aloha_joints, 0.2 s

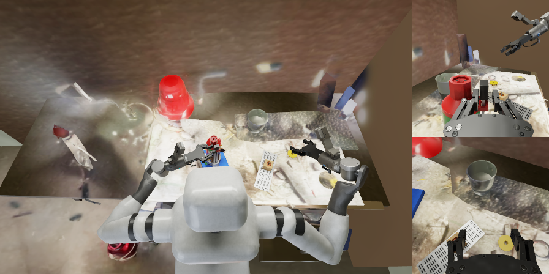R joints -20 44 54 -118 13 57 72, 369 -418 227, 75 35 -57, 42 -91 1, 72. L joints -5 42 28 -115 -44 -2 -36, 360 -11 224, 30 -94 14, -95 -30 1, 23. Camera -124 25 1135, 52 -1 -86, -3 -100 -1
[-0.079, 0.735, 0.496, -2.005, -0.773, -0.036, -0.633, 0.32, -0.351, 0.760, 0.950, -2.059, 0.226, 1.003, 1.248, 1.00]

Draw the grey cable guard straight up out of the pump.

[-0.099, 0.712, 0.513, -1.996, -0.757, -0.023, -0.620, 0.30, -0.351, 0.760, 0.950, -2.059, 0.226, 1.003, 1.248, 1.00]
